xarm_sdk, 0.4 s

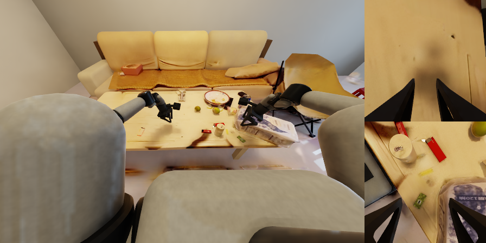R 480 -297 140, 18 32 -93, 87 -50 0, 74. L 546 141 86, -5 -36 -93, -99 14 -1, 33. Base. Camera 63 61 565, 69 0 -72, 0 -100 -1
right.set_servo_cartesian([480.2, -297.3, 139.8, -179.9, -21.4, 60.0])
right.set_gripper_position(698)
left.set_servo_cartesian([545.6, 141.2, 86.0, -179.7, -21.0, -98.2])
left.set_gripper_position(309)
base.move(0.0, 0.0, 0.0)

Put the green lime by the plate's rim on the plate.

right.set_gripper_position(715)
left.set_servo_cartesian([545.7, 141.6, 86.1, -179.7, -21.0, -98.2])
left.set_gripper_position(323)
base.move(6.5, 0.0, 0.0)
